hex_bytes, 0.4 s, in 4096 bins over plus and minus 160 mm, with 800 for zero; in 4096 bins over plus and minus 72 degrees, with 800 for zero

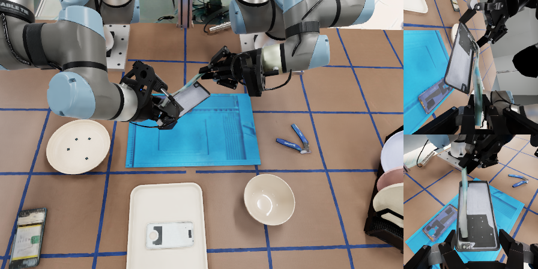R -54 602 401, 48 76 43, 67 0 -74, 73. L 44 578 518, -90 42 10, -38 -88 27, 15. Camera 814, 6 88 48, 100 -7 0

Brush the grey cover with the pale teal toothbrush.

800800800800800800A03A1377C78A800800800FFC
